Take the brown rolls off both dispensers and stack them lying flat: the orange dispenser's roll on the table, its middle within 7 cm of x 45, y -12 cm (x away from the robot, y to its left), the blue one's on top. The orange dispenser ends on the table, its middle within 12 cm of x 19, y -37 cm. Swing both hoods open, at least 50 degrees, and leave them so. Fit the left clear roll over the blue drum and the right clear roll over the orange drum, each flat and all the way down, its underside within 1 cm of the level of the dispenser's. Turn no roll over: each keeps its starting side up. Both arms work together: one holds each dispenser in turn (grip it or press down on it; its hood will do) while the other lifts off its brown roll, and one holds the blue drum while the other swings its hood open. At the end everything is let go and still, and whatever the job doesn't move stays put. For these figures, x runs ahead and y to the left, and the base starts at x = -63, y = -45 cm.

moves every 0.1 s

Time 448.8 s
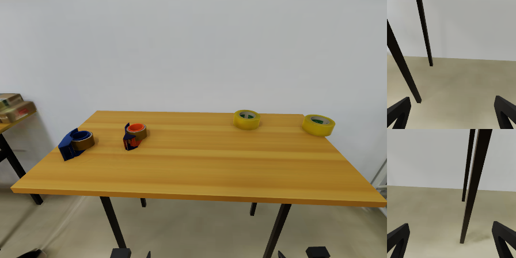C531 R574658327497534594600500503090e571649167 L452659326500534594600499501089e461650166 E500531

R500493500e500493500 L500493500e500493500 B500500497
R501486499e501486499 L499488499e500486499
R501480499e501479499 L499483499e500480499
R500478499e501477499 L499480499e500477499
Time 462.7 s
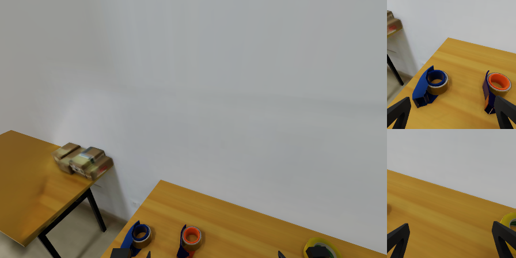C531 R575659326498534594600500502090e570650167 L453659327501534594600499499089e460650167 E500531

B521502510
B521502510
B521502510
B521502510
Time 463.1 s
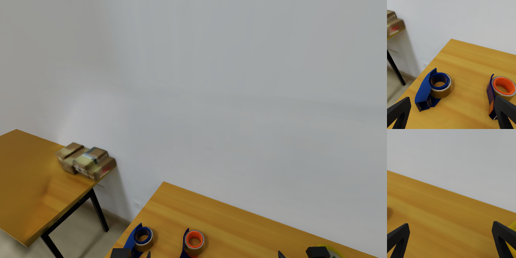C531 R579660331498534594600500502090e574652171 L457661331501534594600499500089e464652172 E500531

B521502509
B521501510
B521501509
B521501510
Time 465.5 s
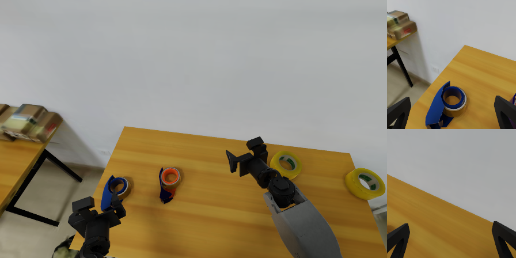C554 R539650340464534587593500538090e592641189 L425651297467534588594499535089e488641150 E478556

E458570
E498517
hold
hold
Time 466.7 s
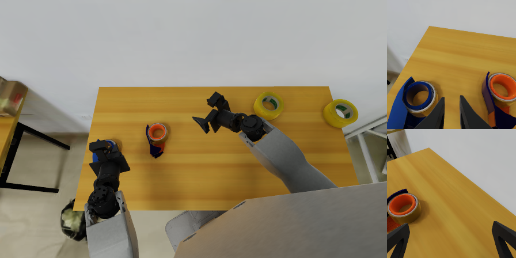C568 R505666334426543551557501582090e610642219 L432663300482551584598502520016e484645154 E471568

R461531493497476495500 L517523540489518500500
R462530495497477496500 L516523540489518500500
R462529495498477496500 L515522540490517500500
R462529495498476496500 L516523541490518500500
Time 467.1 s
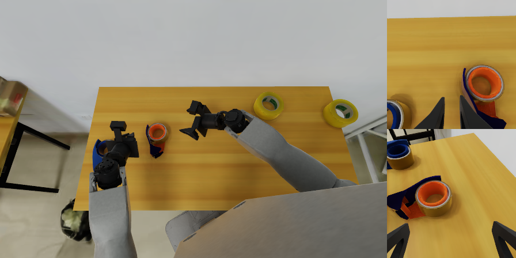C568 R489679328416550520526504597090e611644239 L442674315504563577600501494016e466647168 E471568

R464529497498478496500 L514524538491516500500
R465528500499481497500 L511525536491514501500e465496544
R469527503500488498500 L504526529494508501500
R473525504500494499500 L500524523498503501500
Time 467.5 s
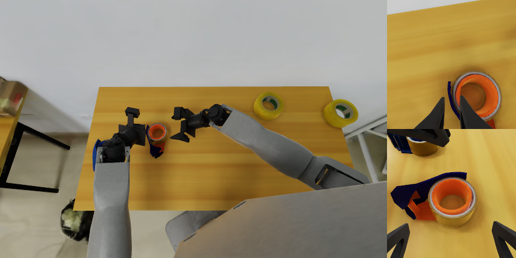C568 R476690327415553500503505600090e603645255 L447684327516570569598500478016e456647182 E471568

R481517504 L498518514
R486513499 L502516506
R492505498 L505506504
R495500499 L502500502
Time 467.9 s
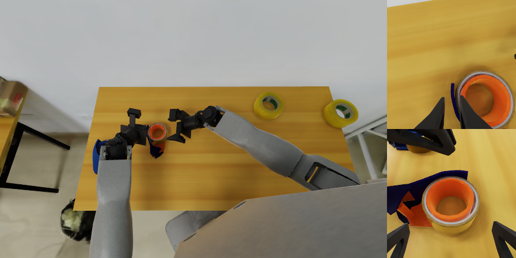C568 R472695327416554499502506600090e599646257 L447690328516571568597499477016e456647184 E471568

R498499499 L499498502
R498498500 L499498502
R499498500 L499498502
R499499500 L499498501
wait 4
R498503499 L501503502
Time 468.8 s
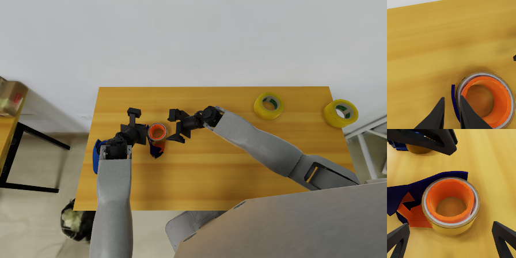C568 R472696327415553499502506600090e598646257 L447690329516571568597500477016e456647185 E471568

R495508499 L501507504
R489517498 L502515508
R484522498 L503521510
R483519499 L503520510
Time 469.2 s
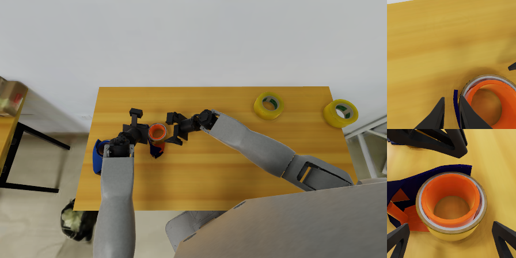C568 R468703326416554499502506600090e594647257 L447696332516571569598500478016e457647188 E471568

R485514500 L504515509
R490509502 L502509507
R493507502 L501506506
R496503501500501500482 L501503503500500500484
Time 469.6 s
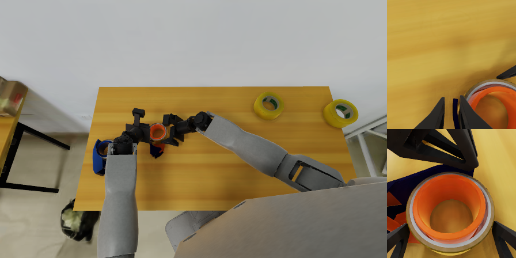C568 R464707326415553499502506600087e589647258 L448700334516571569598500478011e458647191 E471568

R498501500500501500482 L500501501499500500484
R499500499500500500488 L501499500500500500495
R500500499500500500488
R501499499500500500488
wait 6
R507498499 L504499499
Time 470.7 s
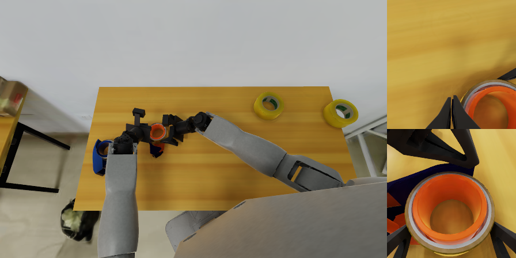C568 R464707327415553499503506600085e589647257 L448701334515571569598500478003e459647191 E471568

R513498497 L509499497
R530496493 L519499494500502500498
R545497491500502499490 L529499491499503499498
R556498490 L534499492499504499498
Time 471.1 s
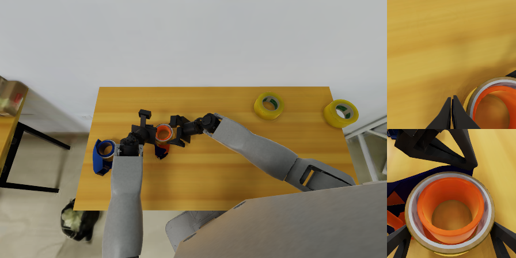C568 R474705324415553501504505600085e598646253 L456701333517571568597500475003e461648189 E471568

R559502487499502499490 L535498495500503500498
R559503485 L535499497500503500498
R558502485499501500490 L536499499500503500498
R557501484500501499490 L538499502500504500498
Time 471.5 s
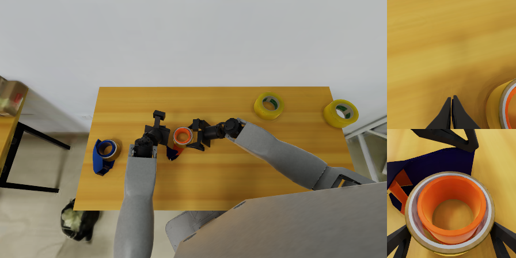C568 R496705320415553503507505600084e615642246 L470701332521571567596500471003e466649188 E471568

R557501484 L539498504500503500498
R556501484499501500490 L541498505500503500498
R556501485 L543499507500503499498
R549501485499501499490 L539499507500503499498
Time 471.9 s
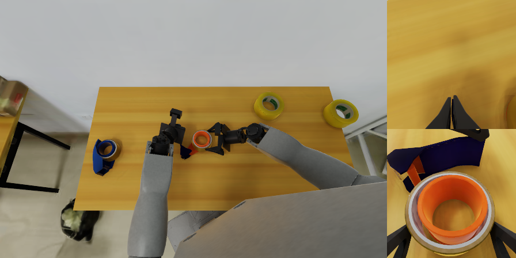C568 R517706316415553505509505599084e630635239 L486701334524571566594500466003e472649190 E471568

R542500486 L533498508500502500498
R528499490 L522499506
R518499493 L515499504
R508494497 L506499502
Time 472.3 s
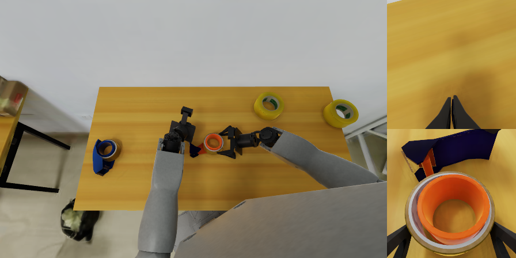C568 R528706313416554506510505599084e637630235 L495701336525571566594500465003e476649192 E471568

R503488498
R500476499
R501468499
R501466500
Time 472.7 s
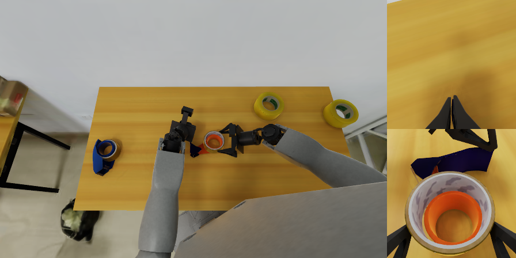C568 R527697313416553506510505599084e641628234 L495701336525571566594500465003e477649192 E471568

R501470500
R501479499
R501485498
R501493499
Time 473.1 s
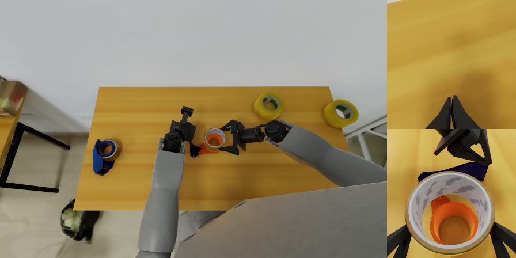C568 R528690313416553505510505599084e643625234 L495701336525571566594500465003e477649192 E471568

R501496500
R501498501
R501498501
R501498500
R501498500
R501498501
R501498500
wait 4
L500499500500501500515
L500499500500501500515
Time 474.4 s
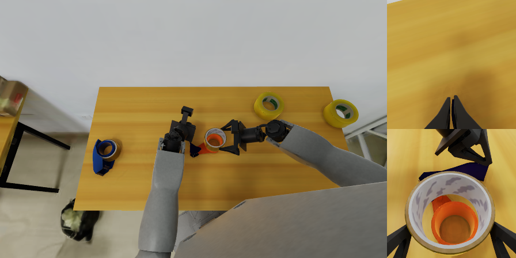C568 R528690313416553505509505599084e644625234 L495700336525571566594500465009e477649192 E471568

L499498500500500500512
L501499500
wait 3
L499492498
L499485497
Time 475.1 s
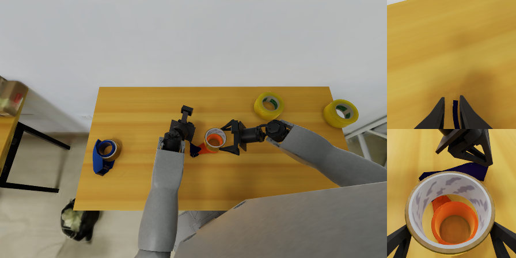C568 R528690313416553505509505599084e643625235 L495699336524571566594500465016e476649192 E471568

R494499505 L495471496
R489499510500501500490 L491464493
R474499523501501501490 L471471489
R461498533502502501490 L455482486
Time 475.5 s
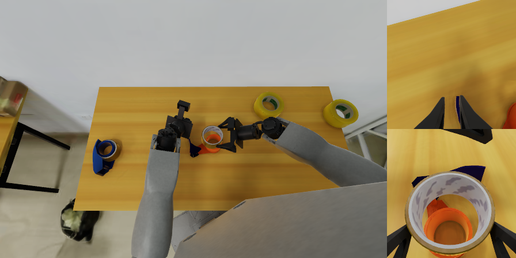C568 R523691317416554505510506599084e640628238 L490686334526570567593499464016e472649189 E471568

R455497538502502502490 L436492481
R463494533502501502490 L455497486
R464495533 L452496486
R471498526501501500490 L473497491
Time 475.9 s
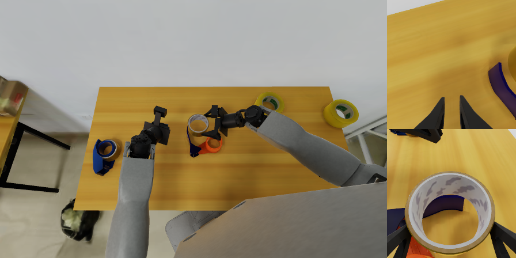C568 R509689329415553507511504599084e627636247 L470686328525571566594500465016e460648184 E471568

R466500528501502500490 L461493489e481494489
R470498523 L470496492e488496493
R463497529 L451496488
R471497525501501501490 L470498491
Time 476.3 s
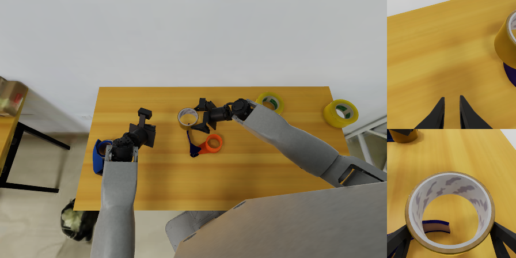C568 R500690336415553508512504599084e618640253 L459684326525571566594500465016e455646181 E471568

R465497532 L458496487
R470496524502501502490 L469496491
R463499528 L455495488
R470497523 L468497492
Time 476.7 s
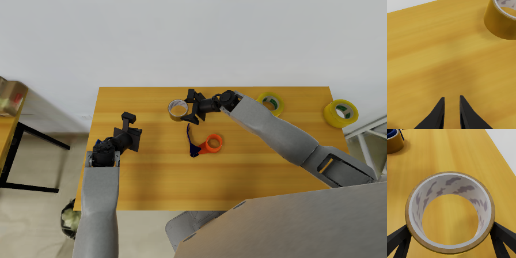C568 R489690347415552510514503599084e606643261 L445683321525571566594499465016e448644178 E471568

R464499529501501500490 L455496488
R470495523 L469496492
R462495529502501501490 L454495488
R470495523 L468496492
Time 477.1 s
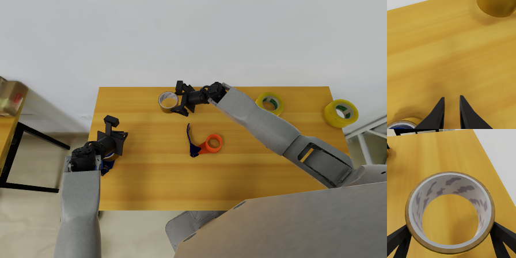C568 R476690358415552512515502599084e592643270 L430682317526571566594499465016e439640175 E471568

R467506524 L455495489501500500500
R461508529501501502490 L440493485
R467524524 L432494482
R473527517 L427493482
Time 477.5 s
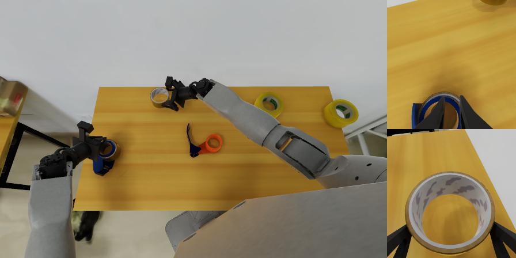C568 R465696368415550513516502599084e578642278 L408681311526570567594499465016e430636173 E471568

R486529507 L447495488
R495530501 L461499492
R497522497 L478511500
R497515499 L492520509
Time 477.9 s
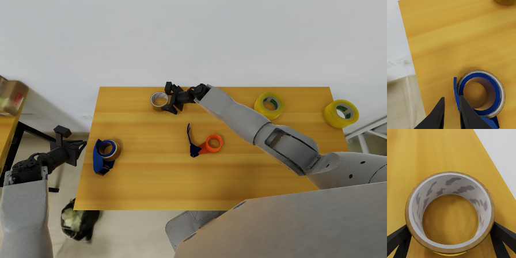C568 R464707368414550513516502599084e572641280 L392683308524571566594501465016e424632174 E471568

R496505499 L501519511
R496501499 L505513510
R498501498501500499514 L503505506
R498501498501500499507 L500500504
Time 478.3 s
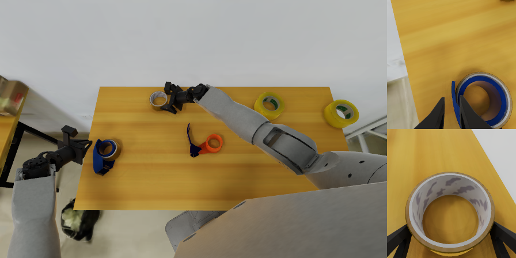C568 R463707369414550514517501599086e571641280 L394688311526571566593499464016e425633177 E471568

R498501498500500500505 L499498502
R498500499 L499498501
R498499499 L500498501
L500498501
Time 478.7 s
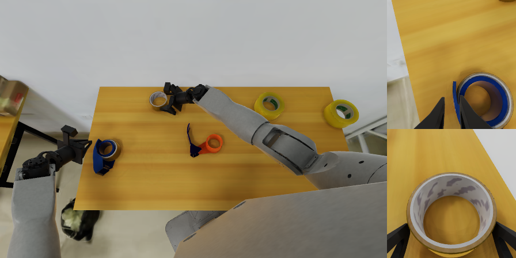C568 R462708369414550514516502599089e571641280 L394688311526571566593500464016e425633178 E471568

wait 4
R505496499
R511494498
R521487496
R532484498
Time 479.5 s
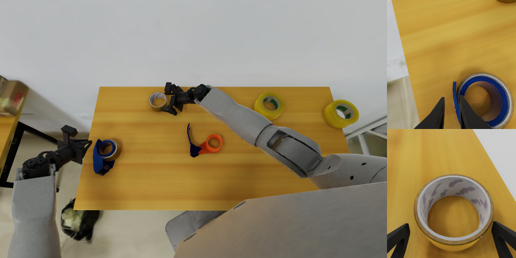C568 R465704367414549513516501599089e575642278 L394688311525571566593500464016e425633178 E471568

R529484500
R520486500
R510480495
R504474491
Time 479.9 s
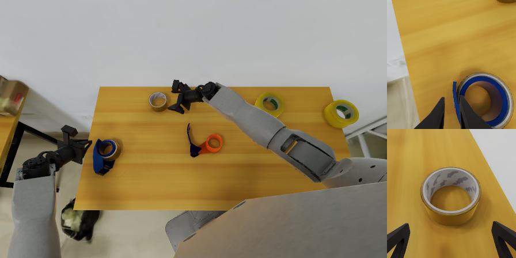C568 R472698365415551513517502599089e583643275 L394688311525571566593500464016e425633178 E471568

R492476483501497500460
R484482477501497499460
R470486466500496499460
R458489455500494499470
